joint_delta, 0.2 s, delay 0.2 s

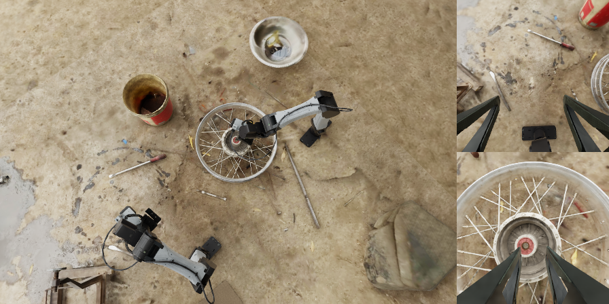R joints 58 99 73 -35 16 31, 266 -108 124, 49 25 -84, 39 -92 -5, 40. L joints 12 77 101 -85 7 11, 274 478 311, 49 -2 -87, -1 -100 2, 98. Camera 9 249 1465, 17 -18 -97, -73 -68 0

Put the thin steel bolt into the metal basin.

R582587613506557543499
